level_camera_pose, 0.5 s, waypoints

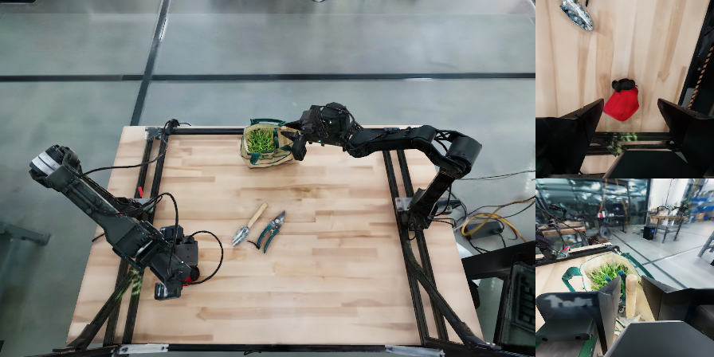R 54 752 527, -86 32 39, 41 0 91, 29. L -253 803 98, 13 98 -11, 13 -13 -98, 80. Camera 925, -1 91 42, 100 1 0
R513688382414532539541500591029 L437701274513598489513487402080

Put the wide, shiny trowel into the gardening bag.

R525672377413532539541501591070
